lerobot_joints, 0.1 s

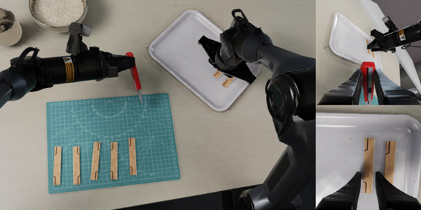R joints 9 112 -57 -17 35 67, 355 -322 25, 15 -20 -97, -79 -62 0, 21. L joints -31 120 -68 72 -58 -94, 360 -68 108, 14 -95 -28, -57 -31 76, 17. Camera -2 -1 850, 31 -15 -94, -16 -98 10
{"right_j1.pos": 8.7, "right_j2.pos": 111.9, "right_j3.pos": -57.2, "right_j4.pos": -17.4, "right_j5.pos": 35.1, "right_j6.pos": 66.7, "right_grip.pos": 21, "left_j1.pos": -31.0, "left_j2.pos": 119.6, "left_j3.pos": -68.1, "left_j4.pos": 72.2, "left_j5.pos": -58.1, "left_j6.pos": -93.9, "left_grip.pos": 17}

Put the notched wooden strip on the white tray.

{"right_j1.pos": 8.6, "right_j2.pos": 109.4, "right_j3.pos": -58.2, "right_j4.pos": -14.9, "right_j5.pos": 39.5, "right_j6.pos": 62.8, "right_grip.pos": 29, "left_j1.pos": -31.0, "left_j2.pos": 119.6, "left_j3.pos": -68.1, "left_j4.pos": 72.2, "left_j5.pos": -58.2, "left_j6.pos": -93.9, "left_grip.pos": 0}
